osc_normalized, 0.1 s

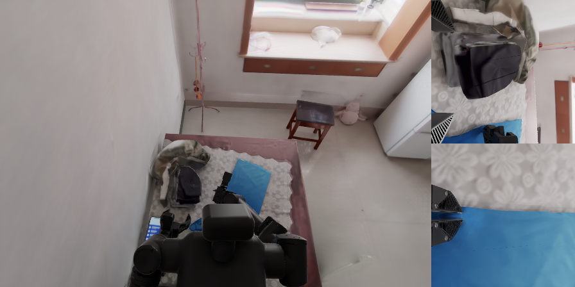R 465 -24 45, 40 -14 -90, -33 -95 1, 9. L 276 223 206, 82 -14 -56, -16 -99 1, 103. Camera -114 24 1466, 56 2 -83, 6 -100 1

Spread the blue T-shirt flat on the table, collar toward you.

[-0.026, 0.095, 0.025, 0.009, 0.007, 0.060, 1.00, 0.000, 0.000, 0.000, 0.000, 0.000, 0.000, -1.00]
